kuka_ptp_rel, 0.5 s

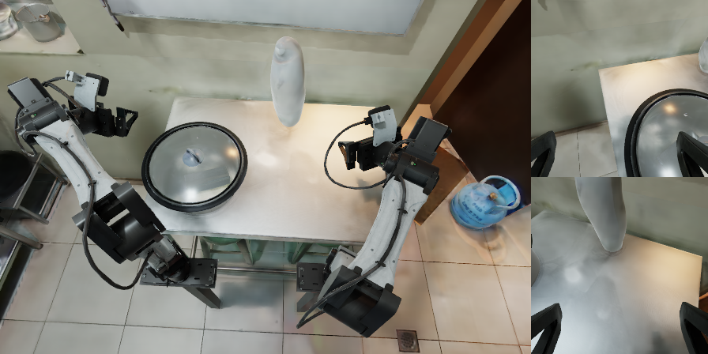R joints -28 58 62 -50 -42 -34, 282 -243 286, 78 34 -53, 40 -92 1, 96. L joints 45 82 84 -55 47 42, 328 371 304, 81 -23 -55, -26 -97 3, 98. Camera -169 -19 877, 49 1 -87, 4 -100 2

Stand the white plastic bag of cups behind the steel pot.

R: PTP_REL {A1 -2.17, A2 1.70, A3 0.99, A4 -1.47, A5 -1.61, A6 -2.35}
R: GRIP(98.2)
L: PTP_REL {A1 -12.92, A2 -7.17, A3 -7.47, A4 11.99, A5 -6.85, A6 -16.72}
L: GRIP(97.9)
